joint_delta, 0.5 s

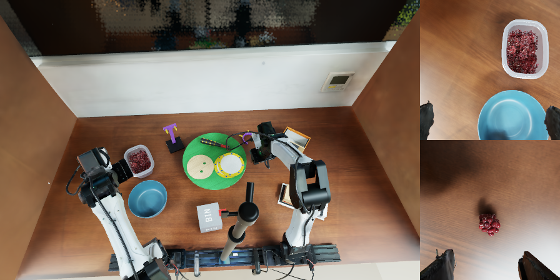R joints 7 109 77 -43 -2 -7, 407 -185 73, 25 7 -97, 27 -96 0, 47. L joints 31 63 74 -63 1 1, 245 389 291, 54 30 -79, 51 -86 2, 90. Camera -106 41 1012, 55 0 -83, -3 -100 -2

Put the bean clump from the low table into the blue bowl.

R499545480543497495499 L500500500500500500501
